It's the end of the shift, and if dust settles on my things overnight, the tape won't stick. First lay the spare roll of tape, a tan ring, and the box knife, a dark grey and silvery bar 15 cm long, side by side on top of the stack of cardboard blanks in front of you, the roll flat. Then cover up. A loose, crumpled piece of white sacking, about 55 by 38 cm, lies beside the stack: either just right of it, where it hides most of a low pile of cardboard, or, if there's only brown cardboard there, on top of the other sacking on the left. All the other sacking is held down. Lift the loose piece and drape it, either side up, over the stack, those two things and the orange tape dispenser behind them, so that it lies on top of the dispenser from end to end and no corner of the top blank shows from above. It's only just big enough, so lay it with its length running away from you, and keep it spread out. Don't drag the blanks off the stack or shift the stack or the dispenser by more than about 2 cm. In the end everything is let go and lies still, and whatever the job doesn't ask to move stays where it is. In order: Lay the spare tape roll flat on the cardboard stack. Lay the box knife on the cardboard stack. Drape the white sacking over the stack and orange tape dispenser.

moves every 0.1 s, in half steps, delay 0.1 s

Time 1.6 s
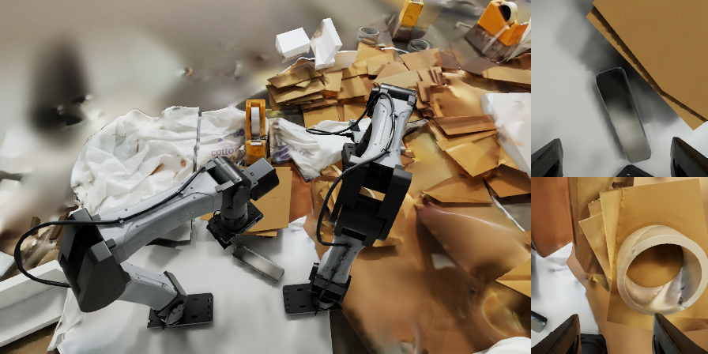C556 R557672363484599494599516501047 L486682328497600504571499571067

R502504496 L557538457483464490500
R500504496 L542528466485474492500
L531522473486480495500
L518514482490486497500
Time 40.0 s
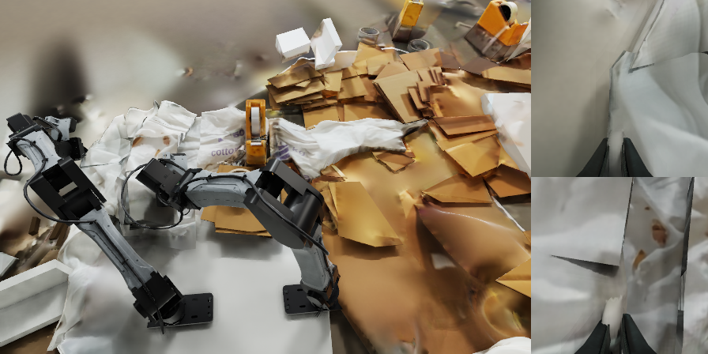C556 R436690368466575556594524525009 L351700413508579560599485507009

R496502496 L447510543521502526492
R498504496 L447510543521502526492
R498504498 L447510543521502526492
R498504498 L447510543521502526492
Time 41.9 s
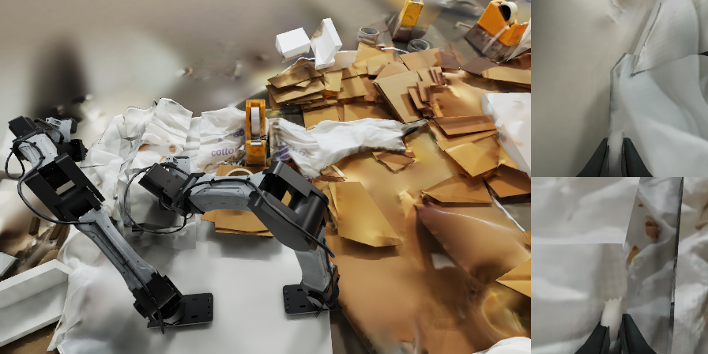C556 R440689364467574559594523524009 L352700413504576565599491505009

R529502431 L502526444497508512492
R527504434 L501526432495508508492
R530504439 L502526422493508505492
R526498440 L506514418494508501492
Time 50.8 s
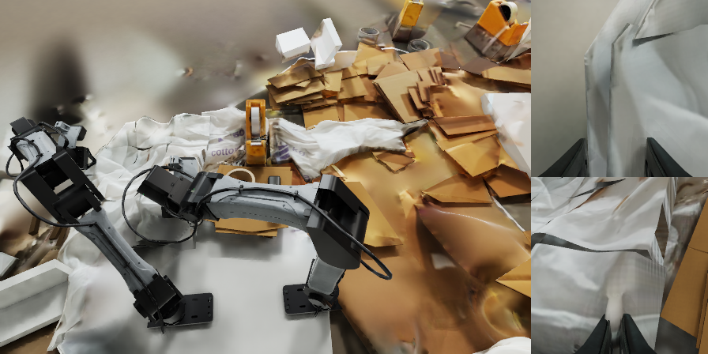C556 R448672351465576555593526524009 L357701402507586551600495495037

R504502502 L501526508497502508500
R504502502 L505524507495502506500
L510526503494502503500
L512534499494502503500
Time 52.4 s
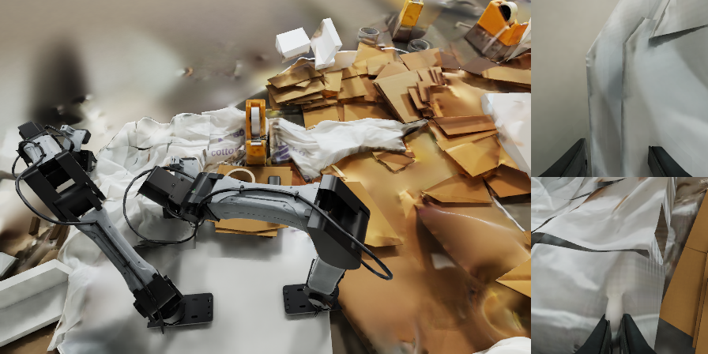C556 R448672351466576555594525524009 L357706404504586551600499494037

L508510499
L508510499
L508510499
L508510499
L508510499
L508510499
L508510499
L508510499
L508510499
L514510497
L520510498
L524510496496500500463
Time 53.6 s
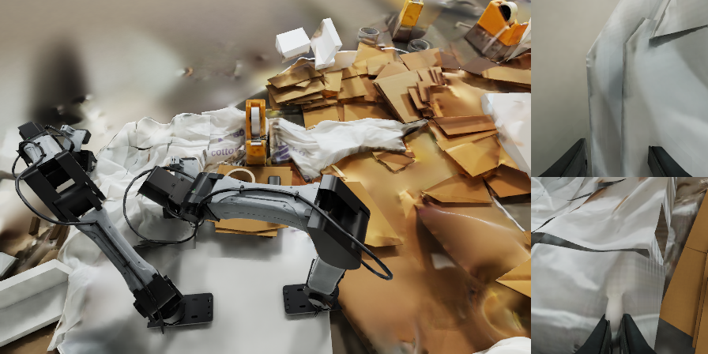C556 R448672351466576555594525524009 L357706404503585552600499494037

L526510497494500497463
L517508496494498501487
L517510494494498499491
L517510494494498499491
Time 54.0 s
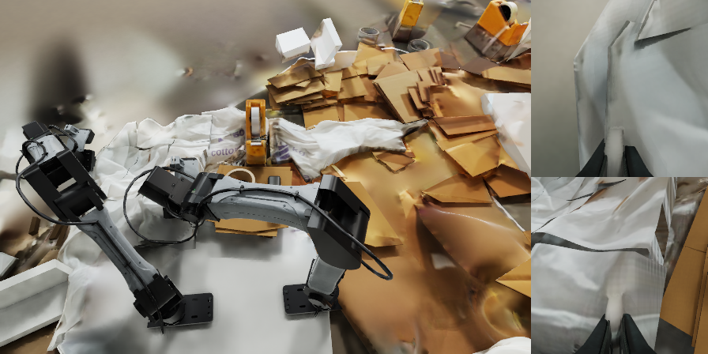C556 R449672351466576555594525524009 L359706405504585552600499493009

L517510494494498497491
L515510493494498497491
L513510493494498497491
L513510493494498497491
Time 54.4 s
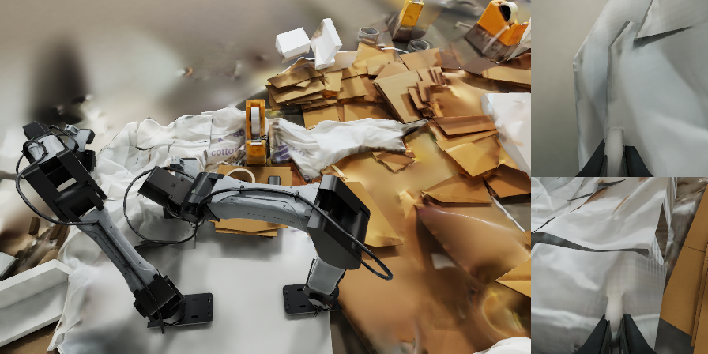C556 R449672350466576555594524524009 L359706405504585552600500492009

L513510493494496497491
L513510493494498497491
L511510495494498495491
L509510495496498496491
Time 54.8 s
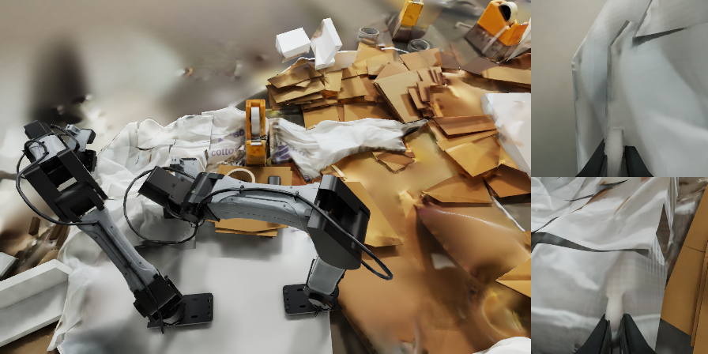C556 R449672350466576555594524524009 L360706405503586552600501493009

L506508497
L506508497
L504508496
L504508498
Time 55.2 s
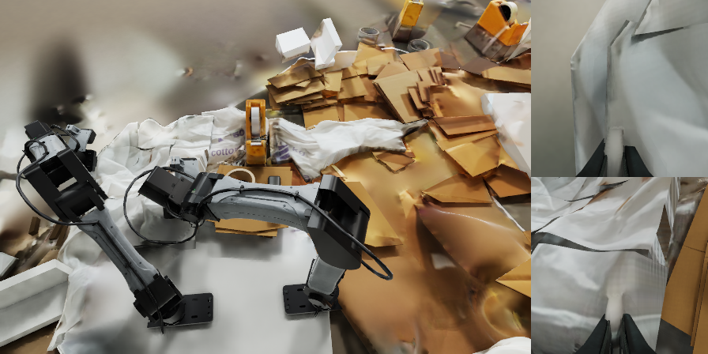C556 R449672350466576555594524524009 L360706405503586552600500494009

L504508498
L504508498
L504508498
L504508498
L504508498
L504508498
R498498502502502500493 L506484499500500498491
R500496502506502499493 L508460499504500498491
R504494502510504497493 L508430499510500497491
R506490503512506497493 L506404499516502500491
R506492503510506497493 L502400500518504502491
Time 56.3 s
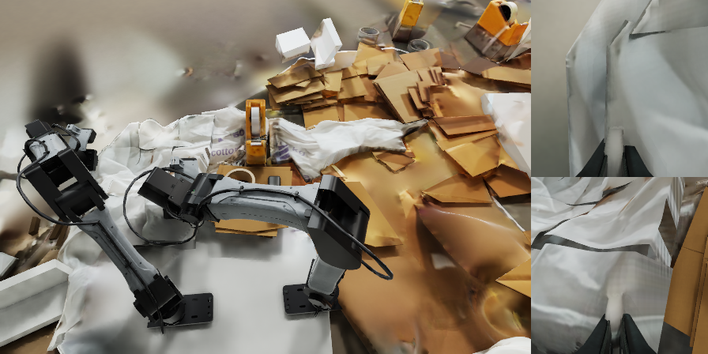C556 R449672350467575557594523524009 L361705404504586551600498496009

R508490505510506497493 L502376500522504502491
R510488503510508497493 L502360502526506503491
R512486503512508497493 L502342502532506501491
R510486503508506499493 L499344506532506503491
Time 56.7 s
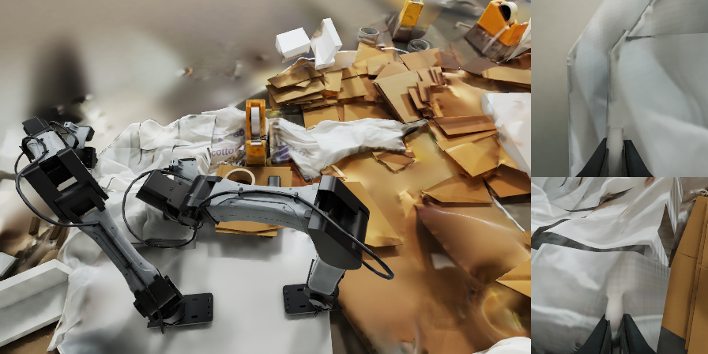C556 R450671351469573561595520524009 L362702403504587550600496498009

R508488503506506501493 L499344510534508505491
R506490501504504500493 L499344512533510507491
R504490500504504502493 L497346512535512510492
R504490500 L495346512535512510491
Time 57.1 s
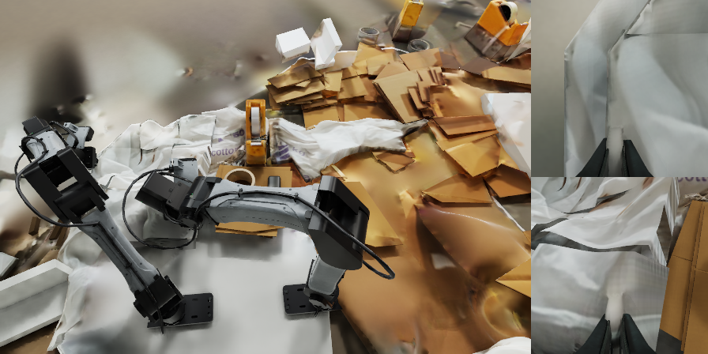C556 R450671351470573562595519523009 L363702402505587549600495499009

R504492500 L497346512535512510492
R504494500 L497346514535512510492
R504496500 L497346514535512510491
R502496500 L495346514535512510492
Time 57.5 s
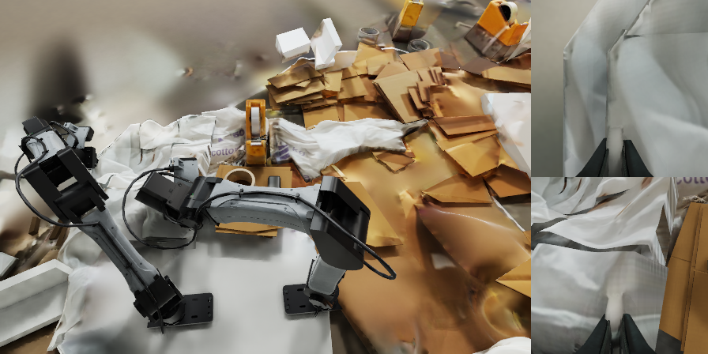C556 R450670351470572563595520523009 L363702402505587549600494499009

L495346514535512512492
L494346516537512512492
L494346516537512512492
L492346515537512512492
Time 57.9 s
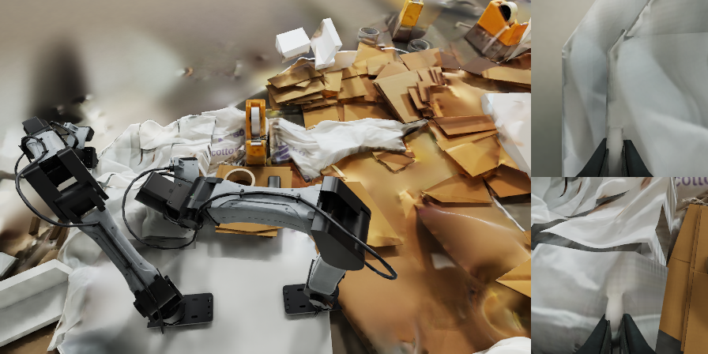C556 R450670351470572563595520522009 L363702402505587549600494500009

L500500500500500500492
hold
L498494500
L496486500
L496484502
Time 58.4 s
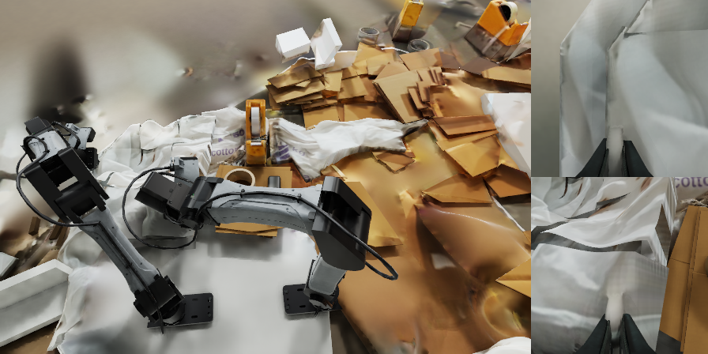C556 R450669351470571564595520522009 L363703402504588547600495500009

L496484502
L496484502
L504472500509502511492
L510462501512502523492
L520446500513504533492
L522422502514504540492
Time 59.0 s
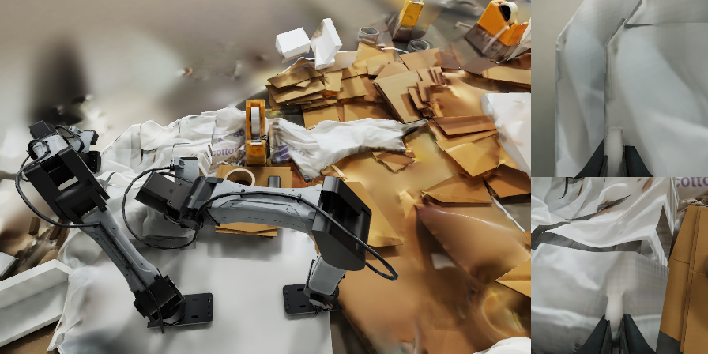C556 R450669351470571563595520522009 L364705401499587549600500500009

L530420503512504539492
L538430506509506535492
L543420508509508531492
L549412509511510531492
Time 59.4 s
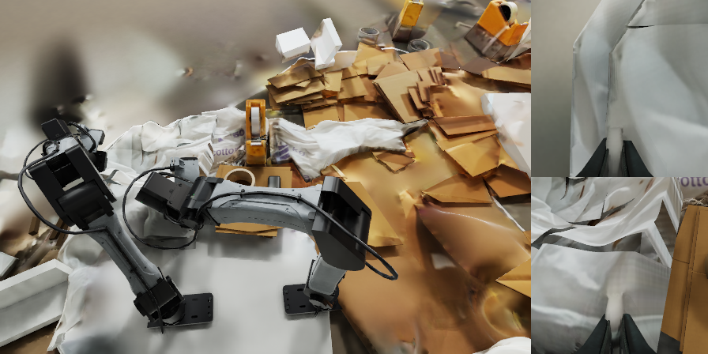C556 R451669351470571563595520522009 L366702400479585548597523503009

L557406510513512531492
L565398511513514531492
L565394515514518525492
L567392517514522522492
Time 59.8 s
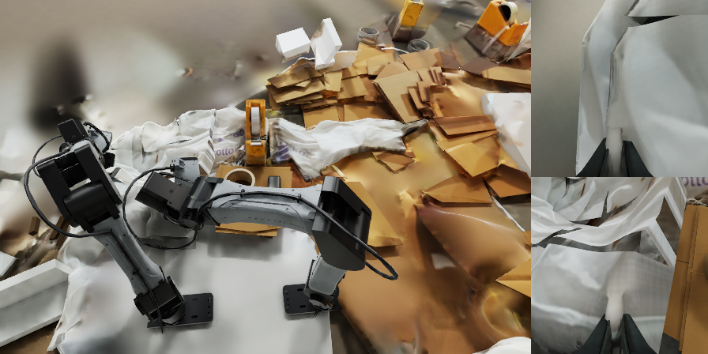C556 R451670351471572563596519522009 L367702399464581545592537507009

R496498502 L566388519514524520492
R498496504 L568386521514528520491
R498496504 L570384523514530520491
R499494506 L566384525515532516491
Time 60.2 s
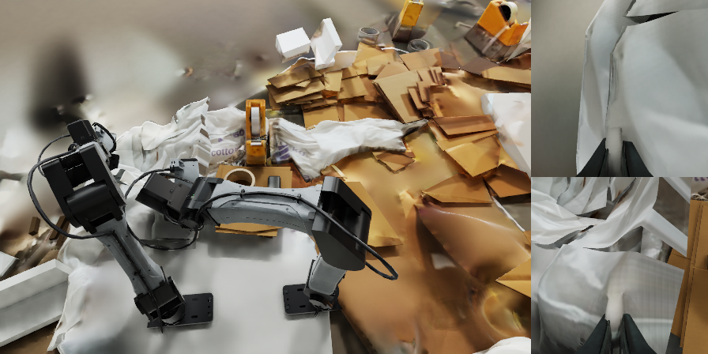C556 R450670350470573562595520523009 L369702398458580543590543509009

R499494506 L566384527515532514491
R499494506 L563384529517532512491
R499494506 L563384529517534512491
R499494506 L563384529517534512491
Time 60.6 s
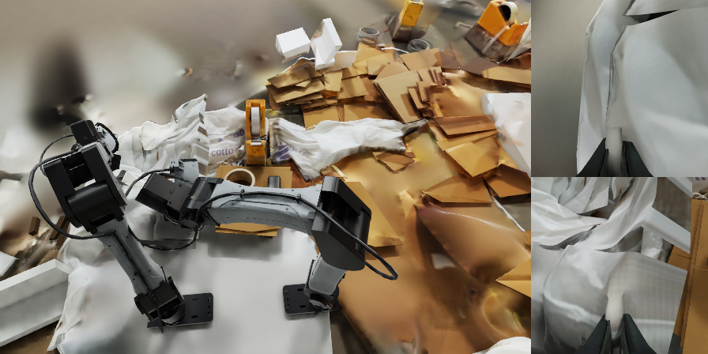C556 R450670350470573562595520523009 L369702397456579542589544510009

R499494506 L561384528517534510491
R499494506 L561384530517534510491
R499494506 L561384530517534510491
R500494504 L561384530517534510491
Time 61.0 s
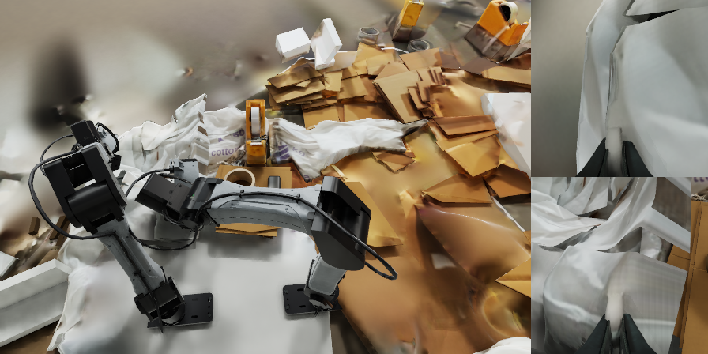C556 R451670350470573562595519523009 L369702397456579542589544510009

R500494504 L561384530517534510491
R500494504 L561384530517534510491
R498496504 L561384530517534510491
R498496502 L561384530517534510491
R498496502 L561384530517534510491
R498496500 L561384530517534510491
R496496500 L561384530517534510491
R498496500 L561384530517534510491
R498496502 L561384530517534510491
R498496500 L561384530517534510491
R496496500 L500500500500500500491
R496496500
L496500502
L496500502
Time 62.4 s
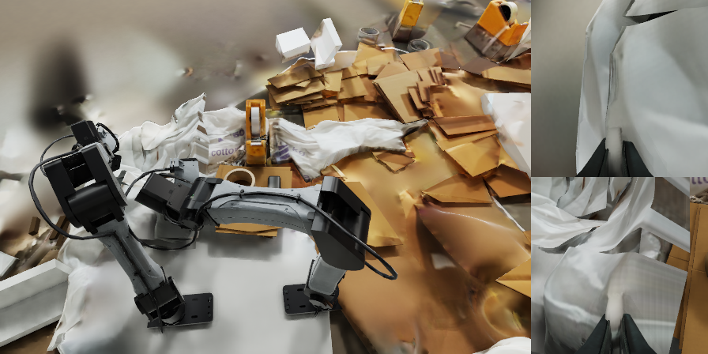C556 R451670351471572563596519522009 L369702397456579542589544510009

L498500502
L498500502
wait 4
L498492502
L498484502
L498476504
L496468504
L496470504
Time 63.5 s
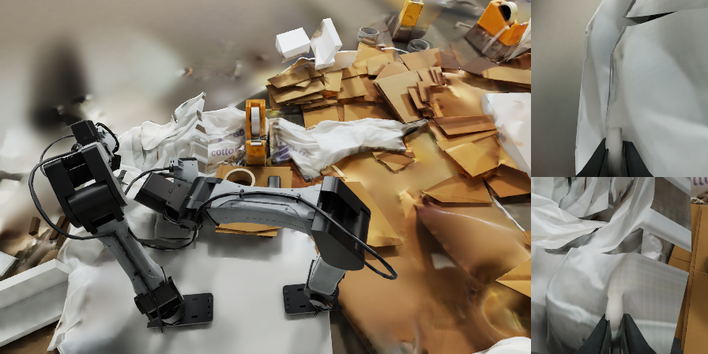C556 R450669350470572563595520523009 L369702397457580542590543511009

L496470504
L495470506502506504491
L495470506502506504491
L493470505502506504491
L495470506502506504491
L495470506502506504491
L493470505502506504491
L493470505502506504491
L493470505502506504491
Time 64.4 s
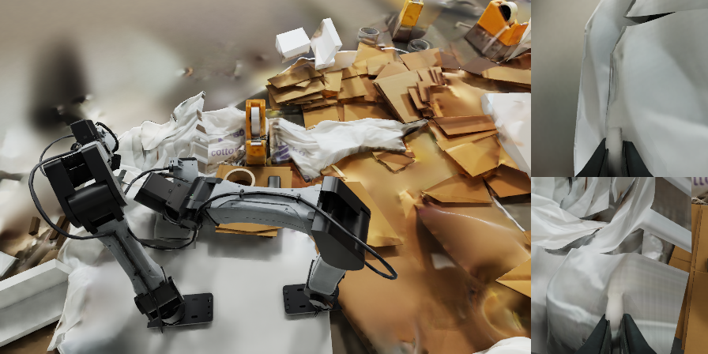C556 R450669350470572563595520523009 L370702397457581541590542511009

L495470506502506504491
L493470505502506504491
L493470505501506506491
R495506506500496500493 L481476506505508494491
R487510511 L469482505506510484491
R484516515500492498493 L463488508511512475491
R484522520500492496493 L455492508513514473491
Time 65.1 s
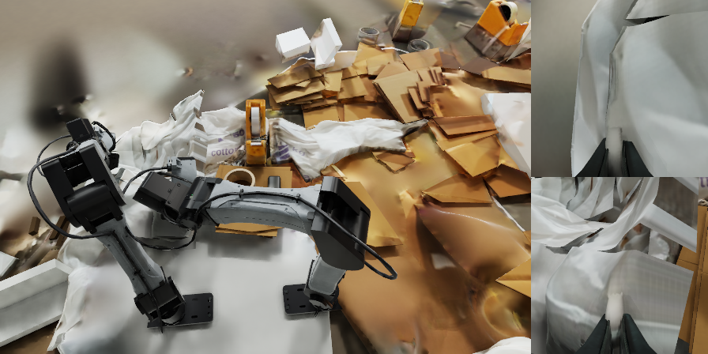C556 R447669351467570563594522525009 L369702397465584542594533510009

R485524527499490494493 L445496508513512473491
R483526528499490494493 L439496508515510473491
R475530524497486494493 L429492505516504482491
R466532521493480493493 L417486504517496490491
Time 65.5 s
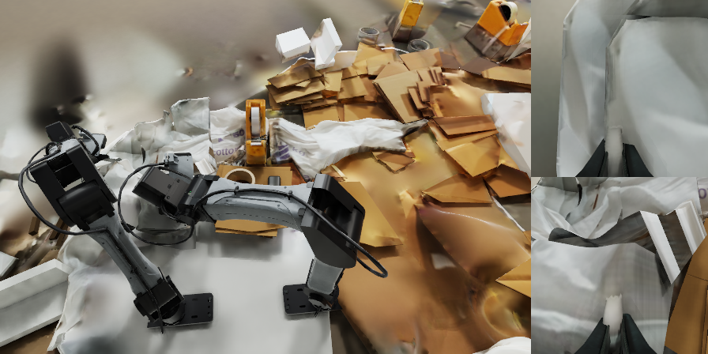C556 R445669356465567565594522526009 L366705397486588546599513505009

R460538522491476491493 L403480500516488500491
R453548523487472493493 L390478497518482506491
R447554527484472494493 L376476492517478508491
R441562528482470496493 L362476488517474510491
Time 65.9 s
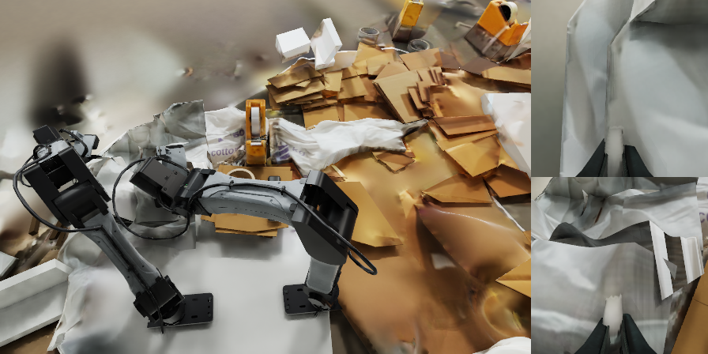C556 R441667361464566566592517534009 L362706398494587550600505504009

R433568527480470500493 L349478483517468510491
R448566515478478500493 L360478478515468514491
R444570516478478502493 L348478471515462514491
R451570507476482504493 L357480467513462515491
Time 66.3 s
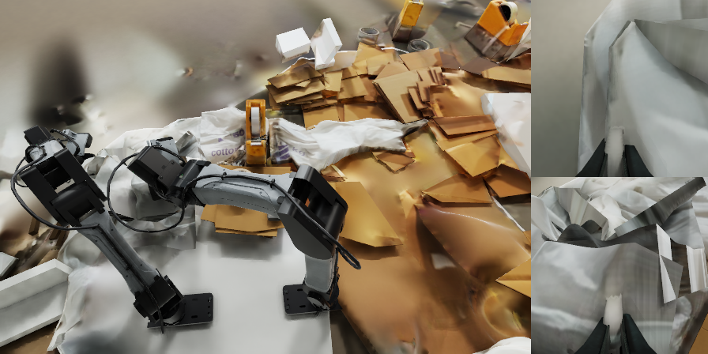C556 R437668366460566564589513543009 L358706401496585553600502505009

R442572512475480506493 L343480462513460513491
R447572505473482505493 L349482459511460515491
R454572497473484507493 L358482457511462515491
R445576503473482507493 L346484452511458515491
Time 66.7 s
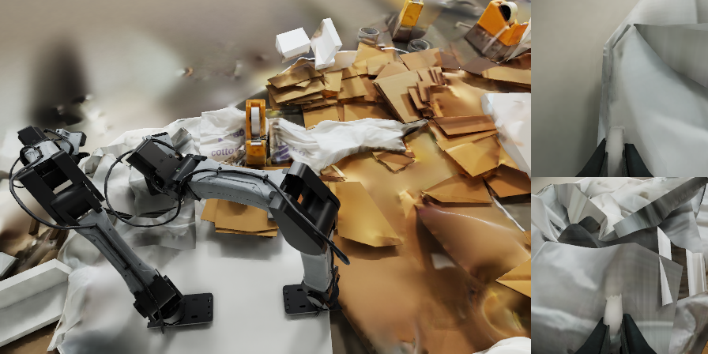C556 R434668369458566563588512546009 L355705402496583555600500507009

R448576499473482507493 L350484451509460515491
R452574493473484505493 L358486450507460515491
R459574486471486507493 L367486446504462517491
R448576495471480505493 L349488443507458515491
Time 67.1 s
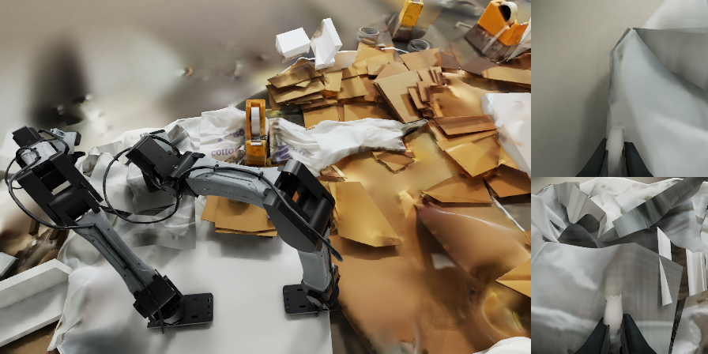C556 R432669372457566562587512548009 L351705403495582557600499510009

R450576493471480505493 L353488443504460517491
R455574487471482505493 L359488442504462517491
R462576482471484505493 L367490440502464518491
R449580491472480503493 L352490437504460517491
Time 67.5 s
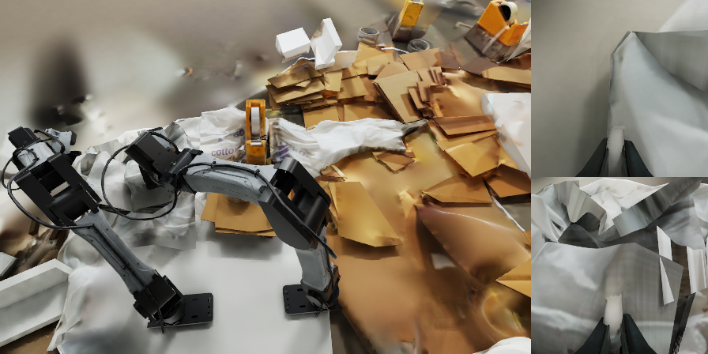C556 R430669374455565561586513550009 L349705403495581559599497512009

R451580489472480503493 L354492437502462516491
R457580486472482503493 L362492436500462516491
R464580478472484503493 L370494435500464516491
R453584487472478501493 L354496431500460516491
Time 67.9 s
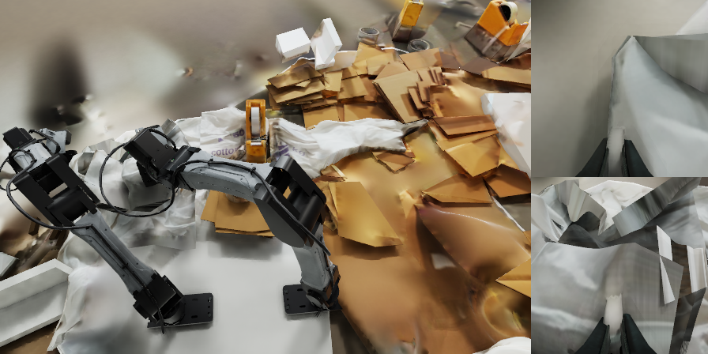C556 R428669375454565560585513551009 L346704404494580560599497514009

R453582487472478501493 L356496431500462516491
R459582484472480501493 L364496432500464516491
R464582474472482501493 L372496431498464516491
R462578482474478497493 L384502438499468510491
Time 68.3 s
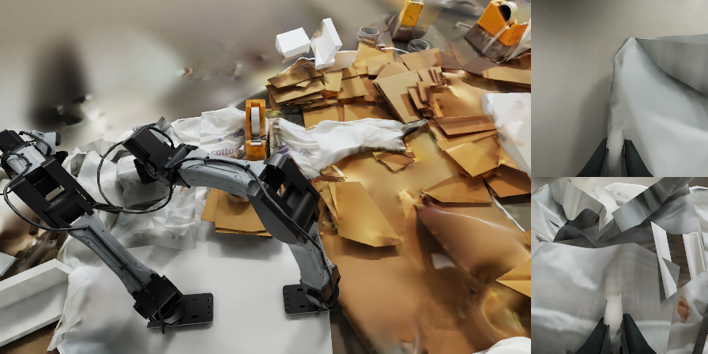C556 R424672378451565558583516553009 L333704397485579560597498526009

R457566492476472496493 L402494472503476508491
R449562503480468496493 L405486486507480507491
R454562499481464494493 L405478488511478507491
R459562492481462492493 L404474480514476505491
